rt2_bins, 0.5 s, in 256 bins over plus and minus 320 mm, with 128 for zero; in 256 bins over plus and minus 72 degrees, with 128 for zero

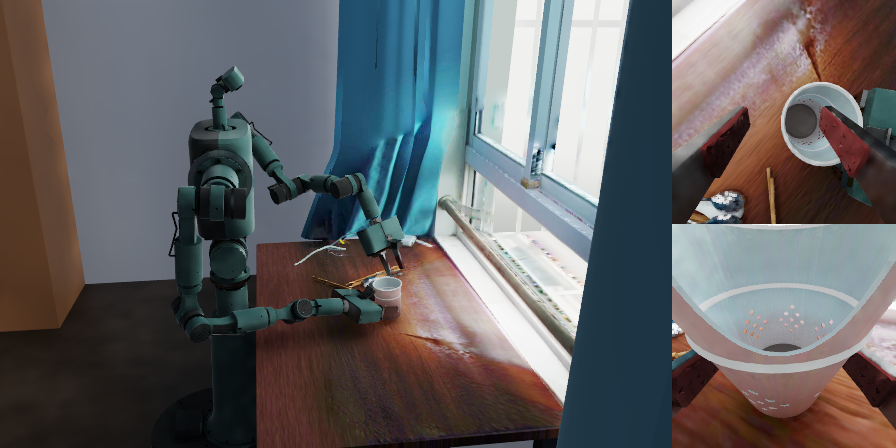R 456 -188 49, 90 38 -21, 39 -92 0, 78. L 490 -158 148, 33 -38 -86, -76 -66 0, 52. Camera 83 -1767 889, 13 93 -34, 99 -14 0

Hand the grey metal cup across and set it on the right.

0 128 128 125 127 128 128 0 126 129 135 128 128 128 103
